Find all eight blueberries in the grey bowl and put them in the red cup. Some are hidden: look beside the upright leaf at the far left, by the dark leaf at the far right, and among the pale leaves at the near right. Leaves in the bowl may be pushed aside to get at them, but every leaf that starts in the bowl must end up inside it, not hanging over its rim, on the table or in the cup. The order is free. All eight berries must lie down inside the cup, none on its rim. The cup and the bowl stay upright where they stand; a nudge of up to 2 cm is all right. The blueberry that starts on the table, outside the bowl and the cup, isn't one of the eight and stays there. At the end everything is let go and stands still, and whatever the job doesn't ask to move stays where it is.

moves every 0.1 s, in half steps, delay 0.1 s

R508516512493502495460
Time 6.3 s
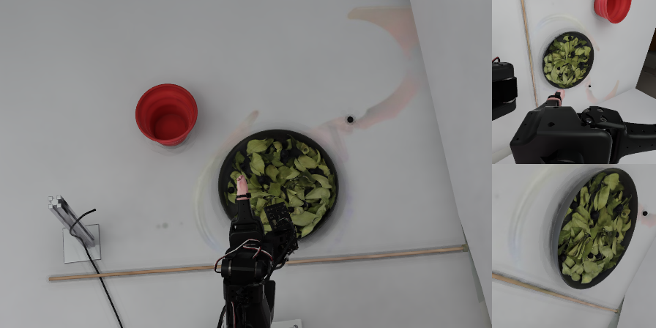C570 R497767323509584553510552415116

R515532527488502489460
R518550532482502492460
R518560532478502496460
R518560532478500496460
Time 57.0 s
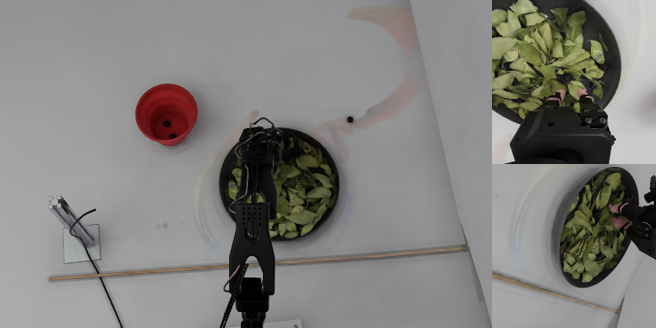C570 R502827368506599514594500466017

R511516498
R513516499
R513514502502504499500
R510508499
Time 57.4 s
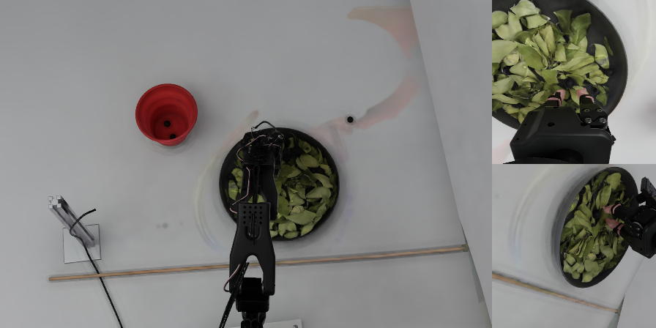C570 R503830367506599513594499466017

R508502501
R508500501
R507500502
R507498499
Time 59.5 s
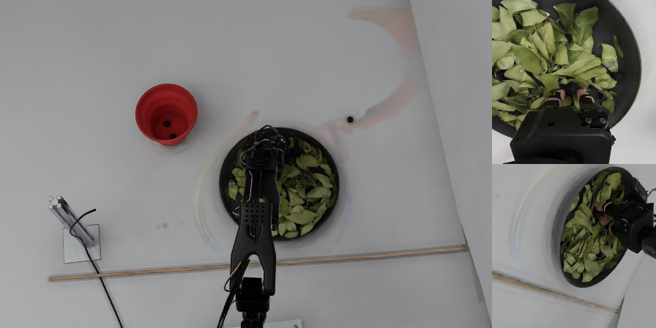C570 R504835368507599515594499465018

R506508492497504500495
R506506492497504500492
R508506493497504500493
R509506492496504498495
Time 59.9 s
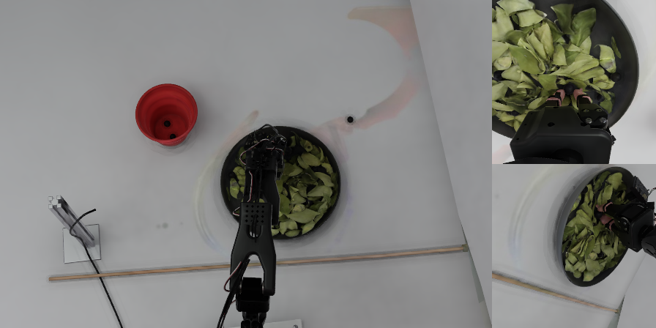C570 R504835368507599516594499465012

R508506493497502500495
R508508491496504498495
R506506492497504500495
R508496493497504500506
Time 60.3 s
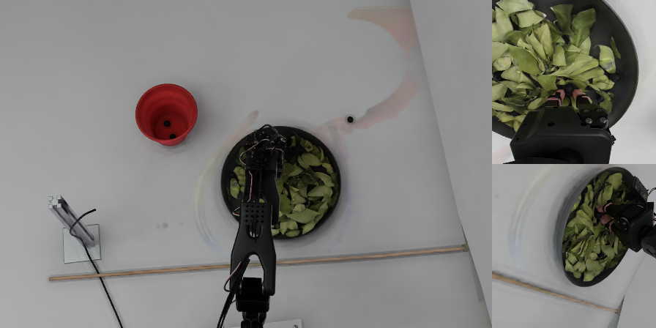C570 R504835368507599516594499465012

R506486492
R509466495
R507452496
R507464502
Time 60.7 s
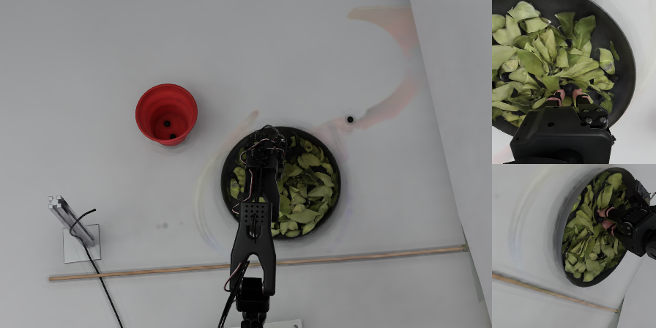C570 R504832367507599513593498465012

R508484503
R509498495
R507498496
R506498495
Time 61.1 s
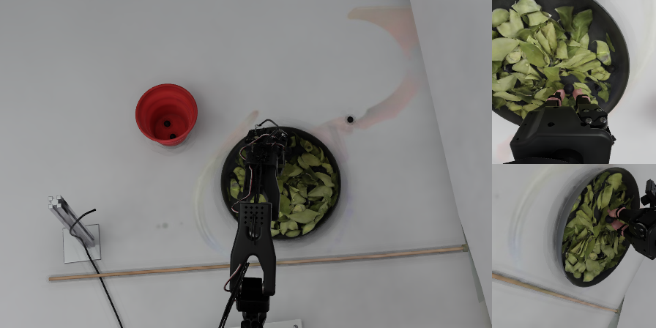C570 R504829368507599515593498464012

R506500498
R506500498
R507500496
R506500498
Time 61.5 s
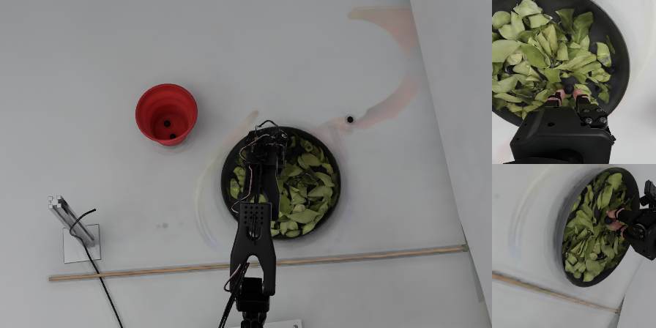C570 R504829367507599514593498464012

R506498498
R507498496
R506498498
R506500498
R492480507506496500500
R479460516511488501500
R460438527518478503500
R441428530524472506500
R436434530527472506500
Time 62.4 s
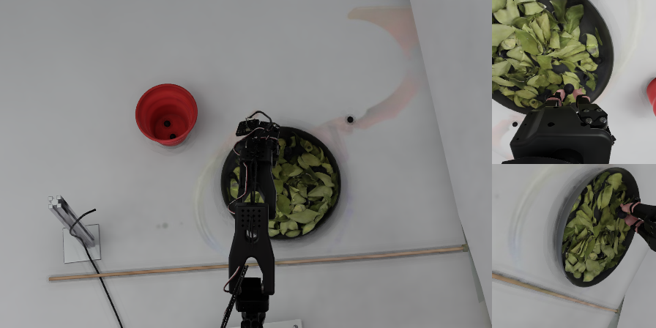C570 R499820371504597523597502474012

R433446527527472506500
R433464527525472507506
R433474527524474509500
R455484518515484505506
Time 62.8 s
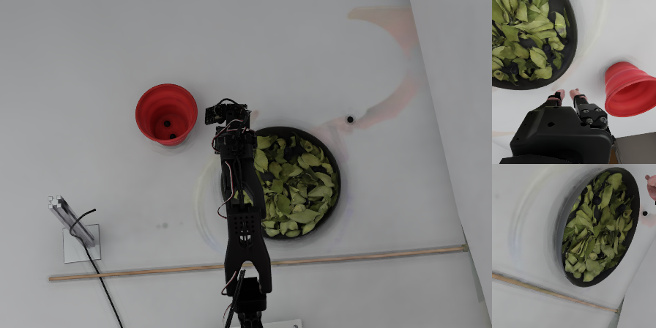C570 R486811376493592539599509496007

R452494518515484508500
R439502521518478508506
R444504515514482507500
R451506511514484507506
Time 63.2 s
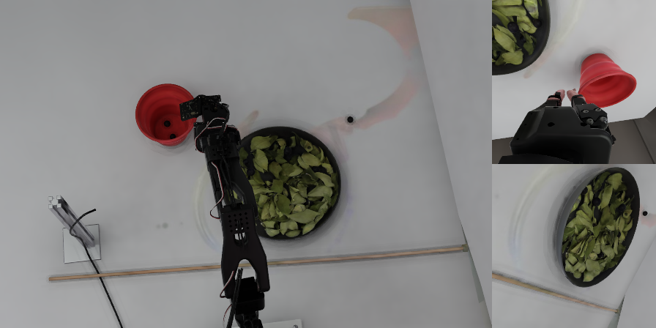C570 R475810380483586547598514510003

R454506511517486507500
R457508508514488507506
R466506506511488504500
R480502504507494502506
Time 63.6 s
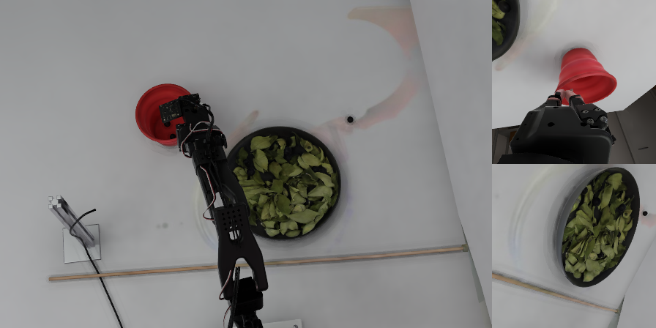C570 R466811382474580554596516522000

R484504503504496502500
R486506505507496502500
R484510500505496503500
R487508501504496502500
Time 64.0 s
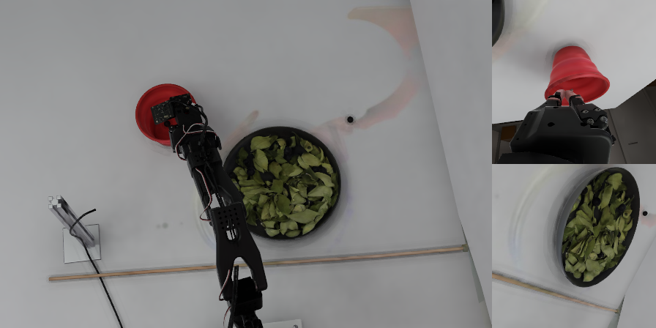C570 R463812383471577556595517526000

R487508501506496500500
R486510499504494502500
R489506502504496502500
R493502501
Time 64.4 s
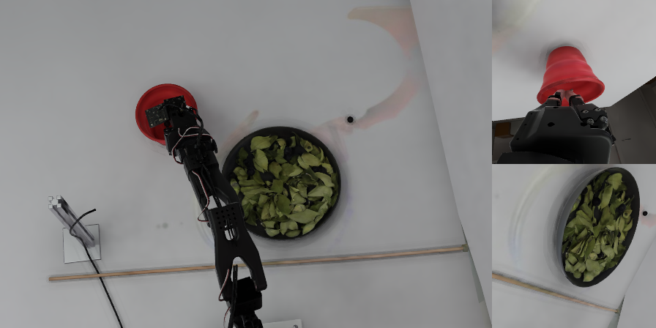C570 R460814383469575558594517530000

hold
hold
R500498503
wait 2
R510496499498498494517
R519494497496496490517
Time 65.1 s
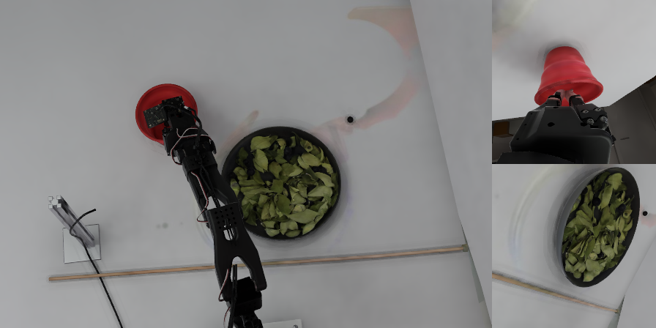C570 R459814383468575558594516531002

R532488494494490481513
R542482493492486475500
R550480491490486474500
R555478487490486474500
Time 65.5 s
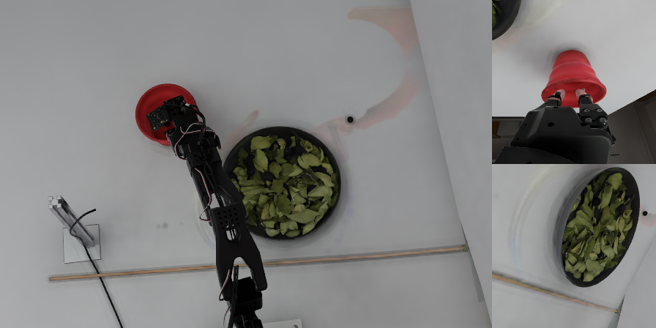C570 R464812381473581551591505540016

R562474483489486472500
R568474480486488472500
R574482478486490472500
R577488475488492474500
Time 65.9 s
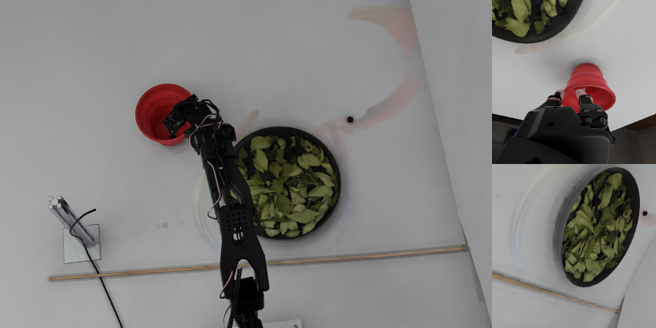C570 R475807378483589542585491552016

R551496479488496484500
R545512482488494484500
R550532478483486480500
R557550474477486480500
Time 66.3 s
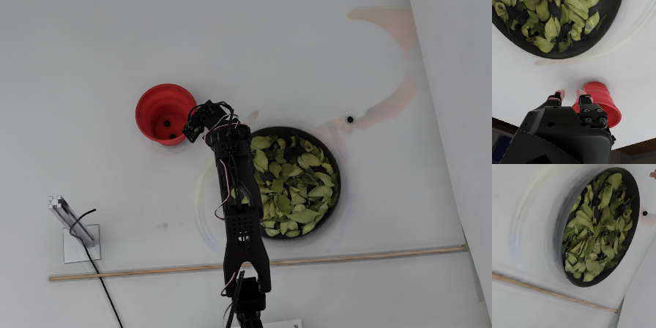C570 R485808374492593536578483560016

R550554478480488483500
R534544481482492489500
R527534485488494492500
R525530489491494492500
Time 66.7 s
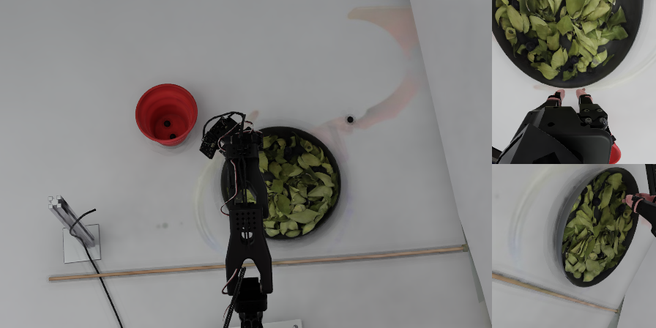C570 R493817370499597523570484570016

R522528489490496495500
R519522491493498495500
R516514494
R511512498
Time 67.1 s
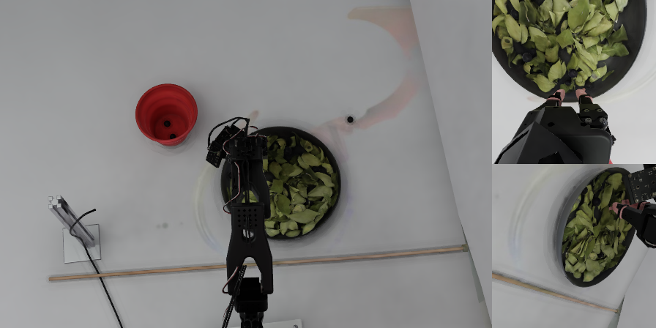C570 R495822368501598517566486574016

R513512499
R513516497
R511516498
R510514499
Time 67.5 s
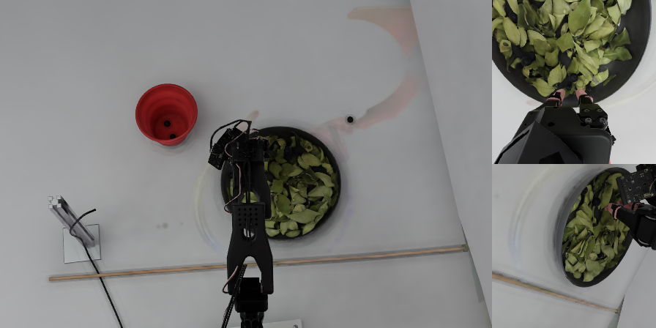C570 R496825368502598517566486574016

R510508502
R508502503
R507500499
R507500499
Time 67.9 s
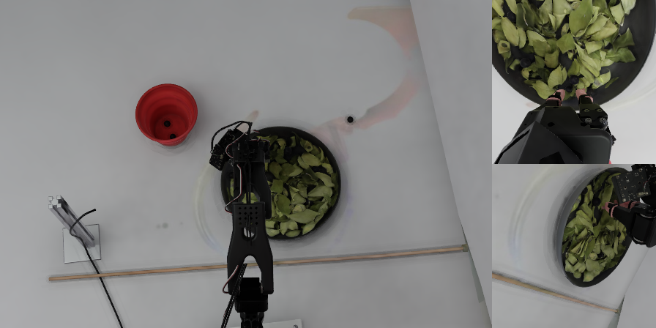C570 R497827368502598518566485574016

R507502496
R507500496
R509500498
R507500499
R507500499
R507500499
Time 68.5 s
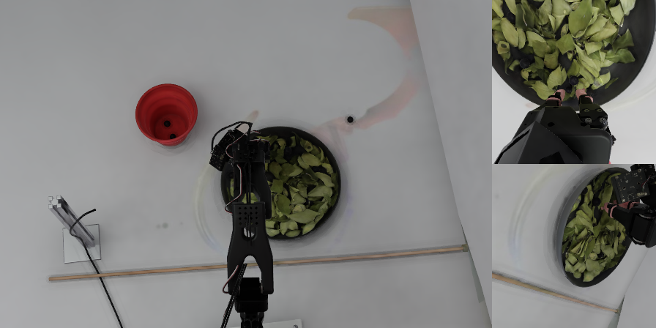C570 R497827368502598518566485574016

R507498499
R507498502
R508500501
R507500496
R507498499
R509508498499502498500
R509518498
R511524498496502498500
R513524499
R511524498
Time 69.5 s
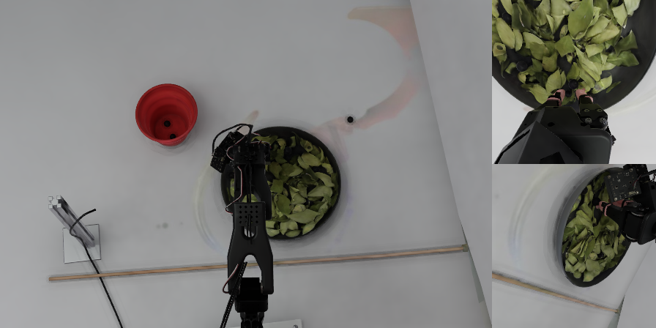C570 R497830368502598518566485574016

R508526493
R507520496
R508516493499502498500
R508512493499502498495
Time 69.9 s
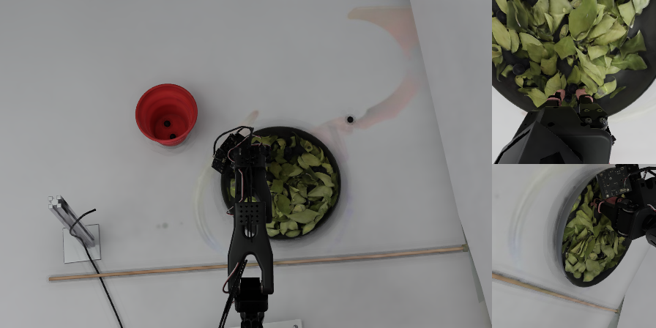C570 R497834369502598519566485574016

R506506495497502500495
R509502495497504500493
R506504495497502500494
R509500498499502498495
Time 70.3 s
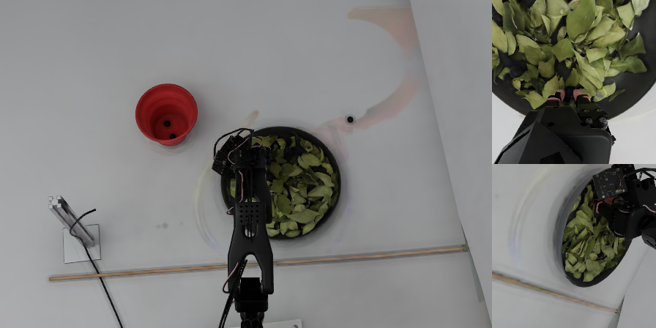C570 R498835368502598518566485574012

R507502496497502500495
R507502496499502498495
R507492496497502500506
R507480496
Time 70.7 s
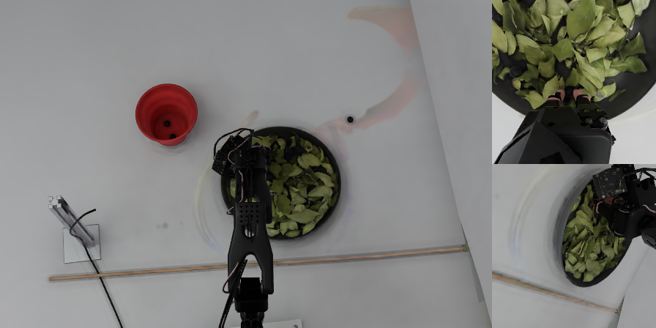C570 R498835368502598518566485574012

R509464498
R506448500
R508464501
R507486499
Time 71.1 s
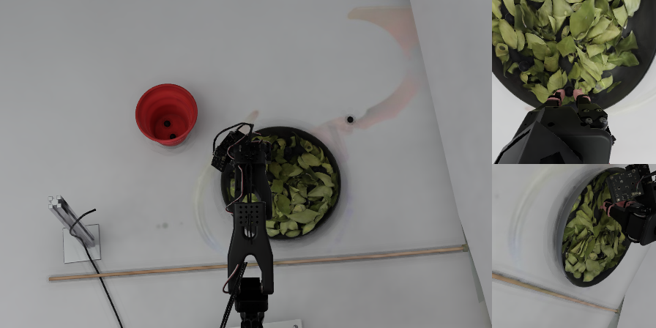C570 R497828369502598518566485574012

R509498495
R508498493
R507498496
R507498499
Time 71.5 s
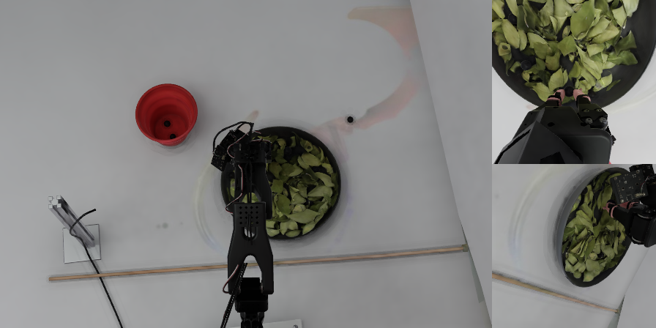C570 R497827368503598518566485574012

R507498499
R509498498
R507498496
R506498498
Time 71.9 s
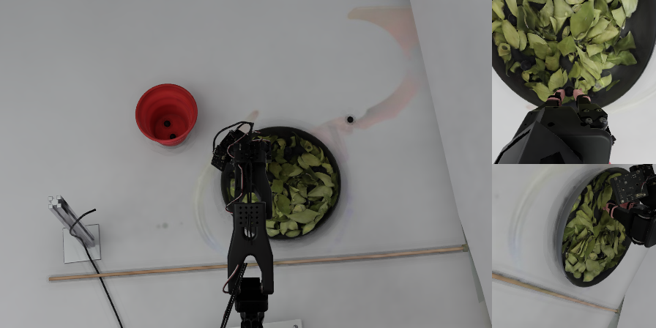C570 R497827368503598517566485574012

R507500499
R507498499
R509498498
R506498498
R506498498
R497482505504506502500
R486466512510510505500
R470442521516516510500
R456430520519522515500
R449428523521522518500
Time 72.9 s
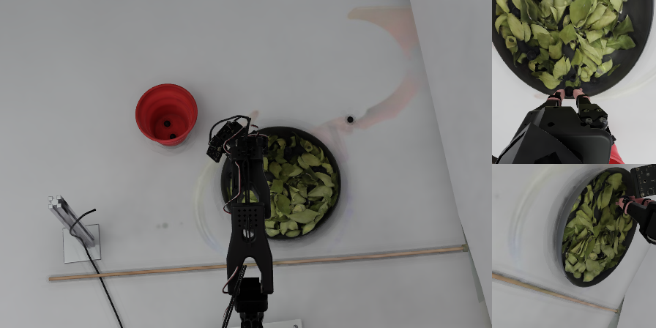C570 R494820371500597525572483567012

R446436520521518521500
R442456519517516522500
R436466521517512525500
R456480517512508516500
